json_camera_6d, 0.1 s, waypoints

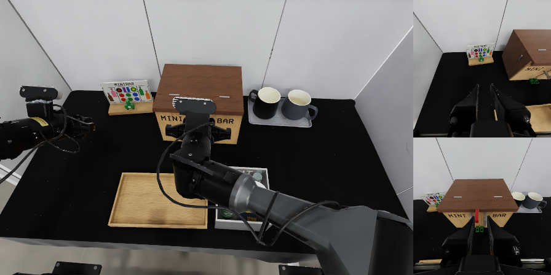R -14 -48 531, 4 -47 88, 100 5 -2, 24. L -320 -41 544, 9 -22 97, 99 5 -9, 22. Camera 638, 0 -57 -82
{"right": {"position": [-0.014, -0.048, 0.531], "rotation": [0.038, -0.879, -0.475, 0.999, 0.052, -0.016], "gripper": 0.024}, "left": {"position": [-0.320, -0.041, 0.544], "rotation": [0.034, -0.975, -0.219, 0.995, 0.054, -0.085], "gripper": 0.022}}

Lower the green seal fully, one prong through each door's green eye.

{"right": {"position": [0.005, -0.051, 0.524], "rotation": [0.020, -0.883, -0.470, 0.998, 0.043, -0.038], "gripper": 0.024}, "left": {"position": [-0.308, -0.069, 0.564], "rotation": [0.036, -0.974, -0.224, 0.995, 0.056, -0.082], "gripper": 0.029}}
